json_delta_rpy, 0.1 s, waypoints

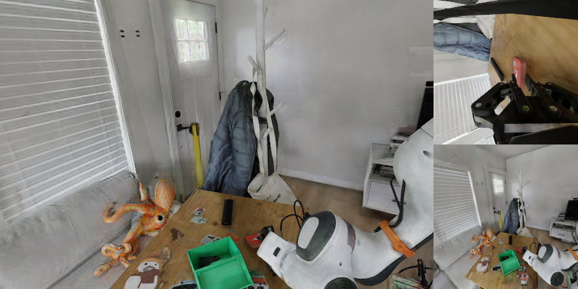R 458 15 38, 62 -64 -45, -32 33 -89, 25. Camera 250 569 597, 50 -79 -36, -86 -51 -6

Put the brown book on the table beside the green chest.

{"arm": {"rotation": {"roll": 0.1, "pitch": 0.2, "yaw": 0.1}, "grip": 0.28}}
